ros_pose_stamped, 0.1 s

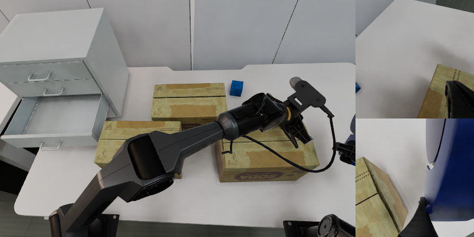R 189 -410 190, 45 -23 -87, -45 -89 0, 58. L 295 -275 210, 34 -66 -67, -89 -45 -1, 0. Camera -11 9 705, 53 8 -84, 3 -100 -8
right_pose: {position: {x: 0.1894, y: -0.4097, z: 0.1902}, orientation: {x: 0.940, y: -0.221, z: 0.252, w: 0.061}}
right_gripper: {position: 0.0580}
left_pose: {position: {x: 0.2949, y: -0.2753, z: 0.2096}, orientation: {x: 0.778, y: -0.481, z: 0.347, w: 0.208}}
left_gripper: {position: 0.0000}

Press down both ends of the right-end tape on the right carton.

right_pose: {position: {x: 0.1370, y: -0.4258, z: 0.1752}, orientation: {x: 0.903, y: -0.320, z: 0.266, w: 0.100}}
right_gripper: {position: 0.0175}
left_pose: {position: {x: 0.3038, y: -0.3103, z: 0.1853}, orientation: {x: 0.761, y: -0.476, z: 0.376, w: 0.229}}
